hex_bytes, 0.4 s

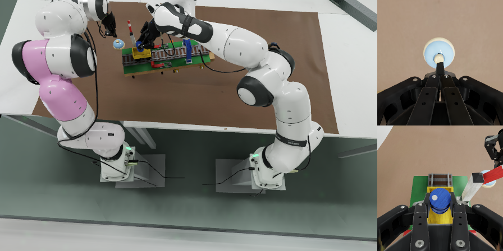R -227 856 681, -70 70 -13, -17 1 99, 33. L -397 958 822, 1 100 1, 8 -1 100, 0. Camera 1042, 1 95 30, 100 -1 0

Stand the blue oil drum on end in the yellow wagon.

7F87FC8177E983C7DAFF67FF806803800800800FFF
